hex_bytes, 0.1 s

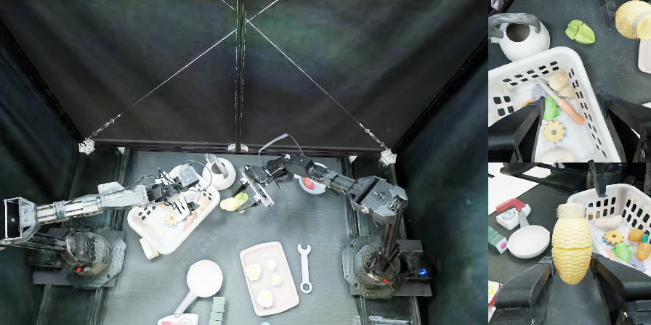R -3 1066 380, -79 31 -53, -54 4 84, 32. L -134 1044 393, 50 82 29, 54 -2 -84, 55. Camera 1249, 3 90 44, 100 -3 0

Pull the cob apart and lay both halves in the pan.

800800800800800800DA88BE8B37D37EE8378221B5
